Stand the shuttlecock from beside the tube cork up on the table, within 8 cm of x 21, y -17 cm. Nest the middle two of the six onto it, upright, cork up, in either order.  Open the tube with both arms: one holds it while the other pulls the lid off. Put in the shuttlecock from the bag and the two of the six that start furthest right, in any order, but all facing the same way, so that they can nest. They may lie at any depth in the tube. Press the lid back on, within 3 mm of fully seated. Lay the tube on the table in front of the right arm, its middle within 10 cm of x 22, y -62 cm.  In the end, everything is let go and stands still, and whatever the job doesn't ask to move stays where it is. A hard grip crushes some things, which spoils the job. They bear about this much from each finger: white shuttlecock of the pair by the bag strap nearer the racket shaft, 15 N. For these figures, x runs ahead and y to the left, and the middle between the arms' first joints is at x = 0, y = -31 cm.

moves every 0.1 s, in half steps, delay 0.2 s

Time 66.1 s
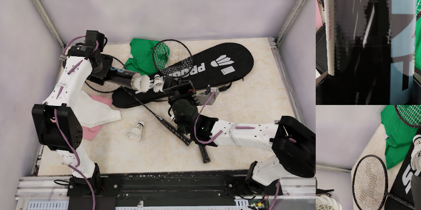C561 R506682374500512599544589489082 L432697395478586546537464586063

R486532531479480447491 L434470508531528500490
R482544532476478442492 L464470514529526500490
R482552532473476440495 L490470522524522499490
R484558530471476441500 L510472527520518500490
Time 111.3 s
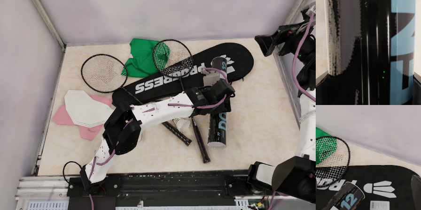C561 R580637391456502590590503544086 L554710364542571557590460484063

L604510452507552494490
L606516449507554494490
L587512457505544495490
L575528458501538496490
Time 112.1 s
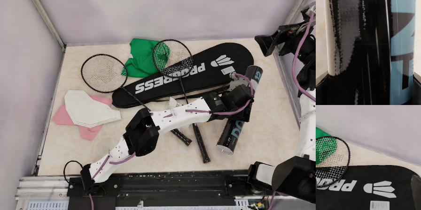C561 R580637391456502590590503544086 L574715358556569546582462457063

L535558482492512493490
L536538484494512489490
L534528487495512487490
L534524487497512484490
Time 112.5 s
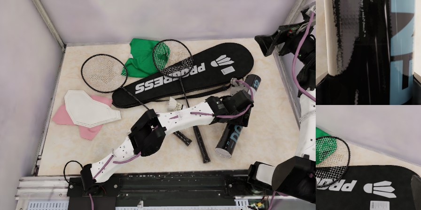C561 R580637391456502590590503544086 L573726356553574542583464458063

L532526487497510486490
L527534484496510489490
L527530484496510491490
L526532486496510491490
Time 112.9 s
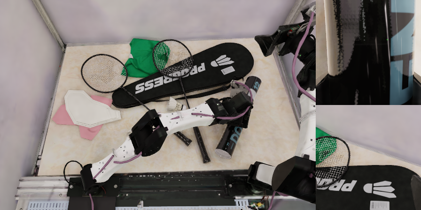C561 R580637391456502590590503544086 L574728356554573542583463457063

L525532485496510491490
L523536485496510491490
L525536485496510491490
L525532485496510491490
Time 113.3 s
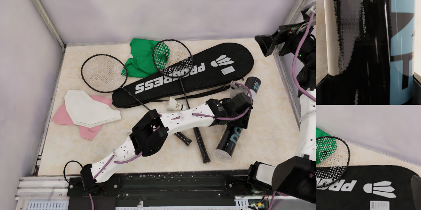C561 R580637391456502590590503544086 L575729357554573542582463457063

L525524485496510489490
L525520485496510489490
L523520483496510491490
L525514483496510491490
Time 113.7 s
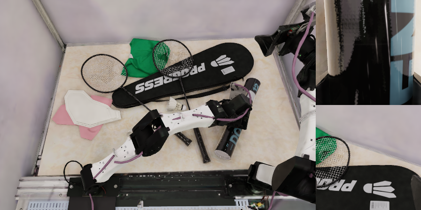C561 R580637391456502590590503544086 L575731356554573542583463457063

L525514485496510491490
L522514487498508490490
L516512490498506492490
L511506496499504494490
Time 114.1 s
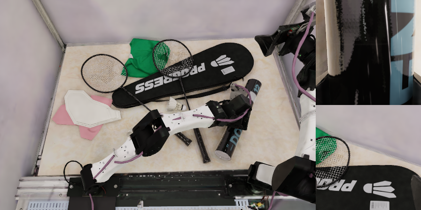C561 R580637391456502590590503544086 L576733356557572539581461456063

L510496498
L506494499
L502494500
L500494502
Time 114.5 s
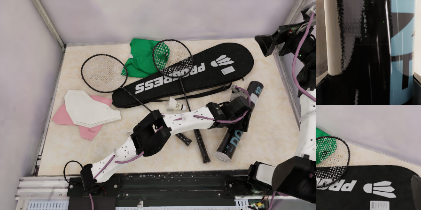C561 R580637391456502590590503544086 L577734355559571538579458455063

L500494502
L500494502
L500494502
L500494502
L500494502
L500496502
L500494502
L500494502
L500494502502500500524
L500494500502500500524
L500492500502500500523
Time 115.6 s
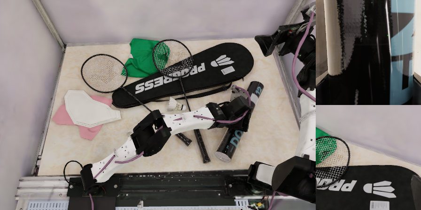C561 R580637391456502590590503544086 L577734355559571538579458455063

L492500500
L490498500
L490496500
L487488499499500506500
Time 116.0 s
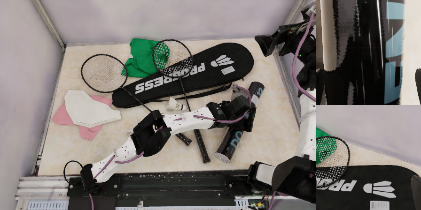C561 R580637391456502590590503544086 L578733355560570538578457455086

L484478499499500506500
L480464500499500506500
L478452503499500506500
L475432505499500506500
L475410507
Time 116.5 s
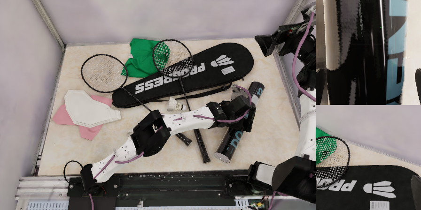C561 R580637391456502590590503544086 L577733354558572537580459455086

L471394506501502504500
L462384506499502504500
R499522494488504500467 L458372513502502502500
R498542488478508501467 L450370516506500501500
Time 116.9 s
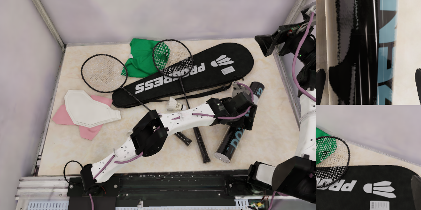C561 R580636391456502590590503544086 L576724354557574537580460455086

R499552486472510502476 L452388514506500501500
R493562477467512501500 L448390515512498498500
R486564470465512499500 L444394516518496496500
R480566463463512500500 L436396517520494496500
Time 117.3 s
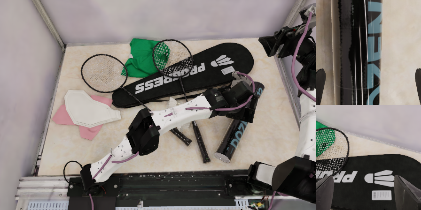C561 R581643391460511591592509539054 L572710356558572539580460455086

R477562460465514499500 L429396521523492495500
R475558460465514499500 L425402524523492495500
R473558461465516499500 L419414521524490497500
R479548468471512498500 L435434520520492498500
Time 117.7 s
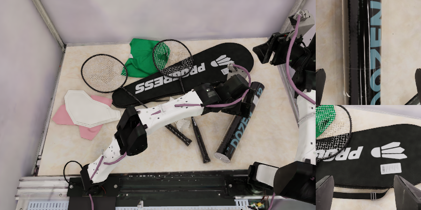C561 R578651387465526590594515531054 L563696356558568546580463453086

R477546468471514500500 L432440518520492498500
R473544467470516502500 L430444515520492500500
R464544465468518503500 L415446512519492504500
R471534467474514503500 L429446513516492501500
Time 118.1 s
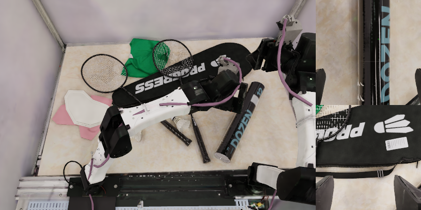C561 R574659384471540587595518524054 L554688357556564553582467453086

R471532469474516503500 L428440515518492500500
R467536470474518503500 L421444514520492500500
R453542469470516504500 L410452511519492504500
R462536475477514505500 L424460510517494503500
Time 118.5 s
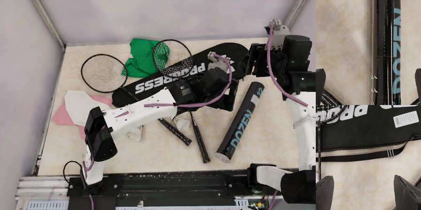C561 R568665381475551583596522516054 L545679357555559559583470453086

R466542476475516505500 L427452511519492502500
R463546477472518504500 L423456512519492502500
R445554473466516505500 L412460510520492506500
R456546476472512504500 L424466510515492505500
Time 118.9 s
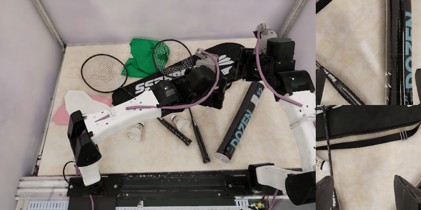C561 R560670378477559578596525509054 L534672357553555565584473453086

R460544476472514504500 L422460510517492505500
R458544474473516506500 L420464508517492505500
R441548471469514507500 L409470507518492508500
R452542475473512506500 L424476508516492507500
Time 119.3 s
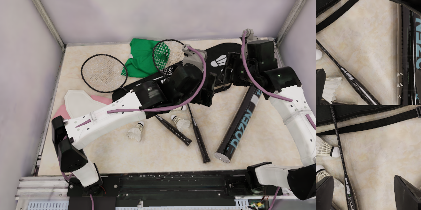C561 R552676375479569570596528502054 L524665357552549570585477453086

R454544475472514504500 L424470508517492505500
R454544473470514504500 L422474506518492507500
R438548468468514505500 L412476508518492508500
R454540473472510504500 L428478509516492507500
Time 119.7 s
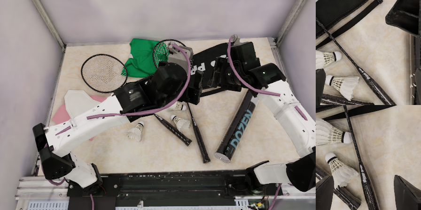C561 R543683372479577561595530495054 L514658357549544575587481454086

R453544469470512502500 L428474507515494505500
R451542469470514502500 L426476505516494507500
R435548464466512503500 L415480505516492509500
R450542467472510502500 L432486506514494509500
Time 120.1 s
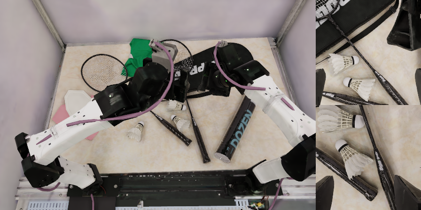C561 R534689369479584551594531487054 L503651357547537580588484455086

R452544467469512500500 L431484504514494507500
R448542466468512503500 L432486506514494509500
R431546463464510503500 L424486506515494511500
R445542462468508503500 L438490505512496510500
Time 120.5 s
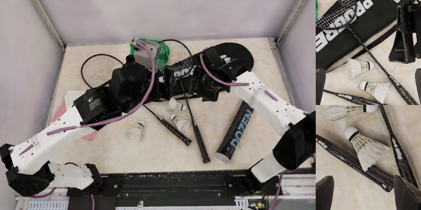C561 R525695367480589541593530480054 L492645357545530584589487457086

R444544458467508501500 L437486501512496508500
R442540457468508503500 L437490501512498508500
R428542458466506503500 L431492502512498510500
R442538459468504503500 L447498501510500508500
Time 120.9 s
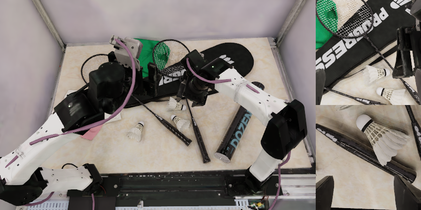C561 R515702364480593530592528473054 L481638357541523588591491460086

R444542458467506501500 L449492498512500508500
R442538457467506501500 L449494500512502508500
R430540457465506499500 L438492505512500508500
R444536457469504498500 L454496504509502506500
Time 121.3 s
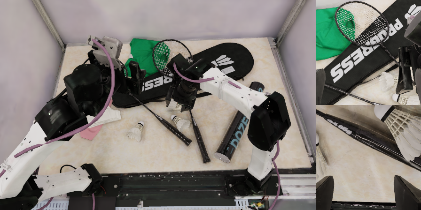C561 R505708362479596520591526468054 L470633357537516591593494463086

R446538454467504499500 L455492501511504506500
R446536454467506497500 L455494501511506506500
R432536457465506499500 L440492506515502505500
R446532458471504498500 L458498507511504504500
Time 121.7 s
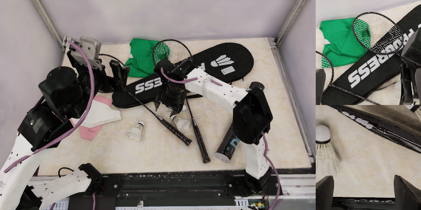C561 R494714360479597510590524464054 L458628356533508594594496467086

R451536453469504496500 L466496503511506504500
R458530454471506496500 L468494503511508504500
R451524461473506496500 L461498510511504506500
R457526458473504496500 L463502510509504504500
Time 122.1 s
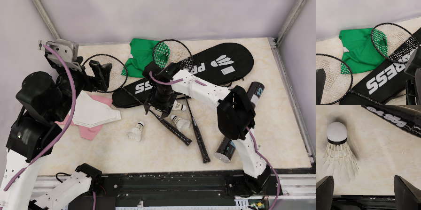C561 R483719358477597502589522460054 L447624356528501596596498472086

R473520459474502495500 L489504506507512505500
R485516458476502495500 L497504507507514503500
R492512461478502492500 L499508506505514503500
R488512464480502494500 L495508507505510503500
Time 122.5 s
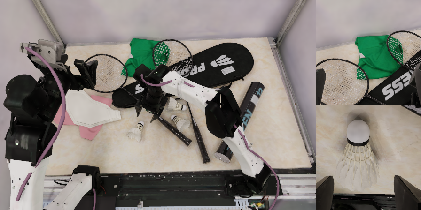C561 R475722357476597497588521458054 L439622356524496597597500476086

R488512462480502494500 L495508507505510503500
R493514458480502492500 L500508508503510504500
R496512460480500492500 L498510509502510502500
R495512464480500494500 L496512509502508502500
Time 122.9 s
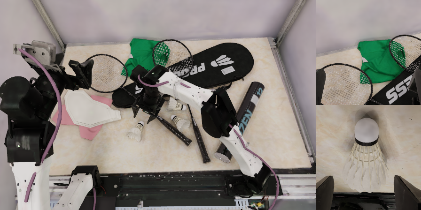C561 R472724357475597494588520456054 L436620356524493597597501476086

R497512464480500494500 L496512509502508502500
R503510465482500492500 L502514508500508500500
R507508466484500491500 L506514509498508500500
R511504465486500493500 L508516509498508498500
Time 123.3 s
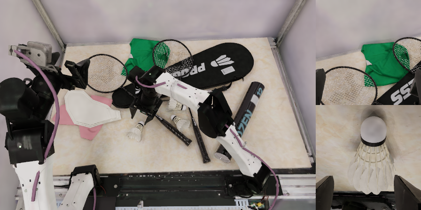C561 R469725356475596492587519455054 L434620356524492597597503476086

R512504467486500493500 L506516509498506498500
R513504467486498493500 L504518509
R513504467486498493500 L504518509
R512504469486498493500 L502518510
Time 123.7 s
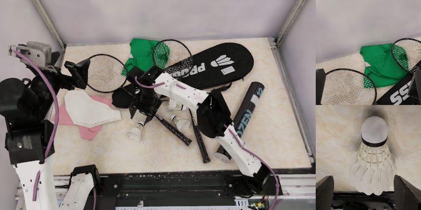C561 R469725356475596491587518454054 L435620356526491596596504474086

R510504478491500494500 L501508506
R507504486493500495500 L501502504
R505506495
R504506499
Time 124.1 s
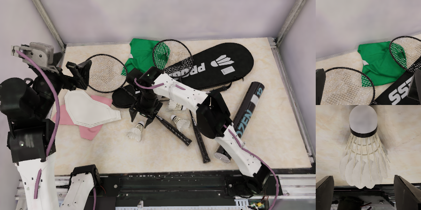C561 R470724352477596486588514454054 L435621357528492596596503473086

R502506502
R501506504 L500504502
R501506504 L500504502
R501504504 L500504502
R501502504
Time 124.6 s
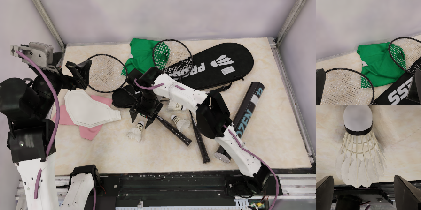C561 R471725352478596485588513454054 L435621357528492596596503472086

hold
R501498504
R501498504
R501498504
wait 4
R498498502
R492506502499498504500
R488516500497498505500
R484532499495496505500
R481546498493496506500
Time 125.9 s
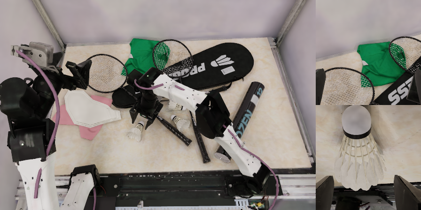C561 R470726352478596485588513454054 L435622357527492596596502473086

R485544497495496503500
R487538495496496503500
R489530494
R489526496
